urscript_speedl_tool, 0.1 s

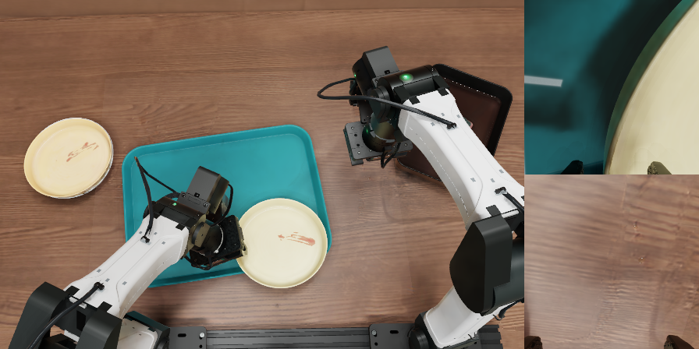R 189 769 310, 0 100 4, 99 0 17, 50. L -56 861 143, 42 91 -7, 88 -39 27, 28. Camera 900, -1 94 33, 100 1 0

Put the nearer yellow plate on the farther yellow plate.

speedl(in_tool([0.000, 0.000, 0.000, 0.00, 0.00, 0.00]), a=5) # right
rq_move(120) # right
speedl(in_tool([-0.005, -0.003, 0.002, 0.00, 0.00, 0.00]), a=5) # left
rq_move(188) # left
